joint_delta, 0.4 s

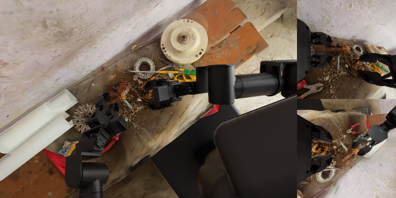R joints -4 -22 53 -127 -3 66 10, 275 85 69, 32 58 -75, 89 -45 4, 45. L joints 18 58 -16 -114 -16 3 -32, 359 220 71, 45 -52 -73, -86 -3 -51, 27. Camera 242 107 957, 3 -2 -100, -60 -80 0

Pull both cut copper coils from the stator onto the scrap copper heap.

R540599516433553552374501 L500500500500500500500473
